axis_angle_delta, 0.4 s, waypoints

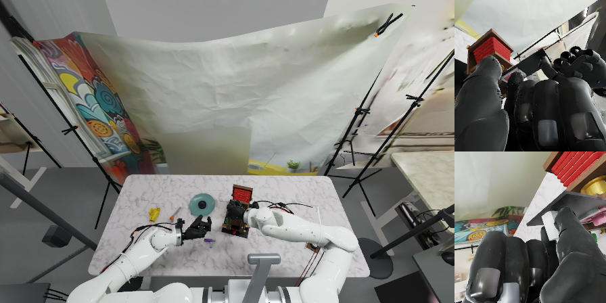R 434 7 340, 50 -13 -86, -25 -97 0, 13, tips 25 -142 204, 33 -148 187, 12 -122 113, 25 -126 115, 25 -115 98. L 390 171 313, 94 -23 -25, -24 -97 1, 25, tips -13 151 189, -2 173 194, -9 130 109, -4 127 98, 8 126 85. Camera -88 66 1320, 69 -1 -73, -1 -100 1

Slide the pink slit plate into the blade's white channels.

right position: -0.1 0.0 -1.1; rotation: 0.08 0.91 0.41 0.3; gripper: 0.0; thumb: -0.1 0.0 0.0; index: 0.0 0.0 0.0; ring: 0.0 0.0 0.0; little: 0.0 0.0 0.0
left position: 0.0 0.0 0.0; gripper: 2.7; index: 0.0 0.0 0.0
